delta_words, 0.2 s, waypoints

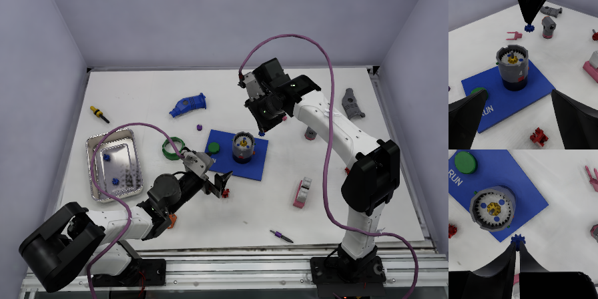R 113 795 532, -28 89 37, 79 0 62, 6. L -12 811 416, 69 0 73, 73 0 -69, 82. Camera 969, 0 87 50, 100 -1 0

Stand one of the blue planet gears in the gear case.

R left 30 up 6 near 8 tipaway 1 ccw 7 tipleft 2 close 6 L right 0 open 1
